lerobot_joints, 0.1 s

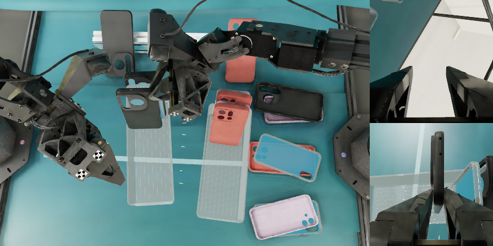R joints -15 5 9 36 38 -37, 66 44 224, -17 71 -68, 98 8 -16, 9. L joints -1 -21 21 -30 51 -39, -91 89 297, -40 -61 -68, -49 -48 72, 33. Camera -158 -31 790, 28 3 -96, 4 -100 -2
{"right_j1.pos": -15.0, "right_j2.pos": 4.6, "right_j3.pos": 9.1, "right_j4.pos": 35.7, "right_j5.pos": 38.1, "right_j6.pos": -37.1, "right_grip.pos": 13, "left_j1.pos": -1.4, "left_j2.pos": -20.8, "left_j3.pos": 21.2, "left_j4.pos": -29.5, "left_j5.pos": 51.1, "left_j6.pos": -39.3, "left_grip.pos": 48}

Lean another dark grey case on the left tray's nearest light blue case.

{"right_j1.pos": -15.7, "right_j2.pos": 5.9, "right_j3.pos": 11.6, "right_j4.pos": 38.5, "right_j5.pos": 36.3, "right_j6.pos": -40.7, "right_grip.pos": 0, "left_j1.pos": -0.6, "left_j2.pos": -19.9, "left_j3.pos": 22.6, "left_j4.pos": -28.3, "left_j5.pos": 51.6, "left_j6.pos": -43.6, "left_grip.pos": 50}
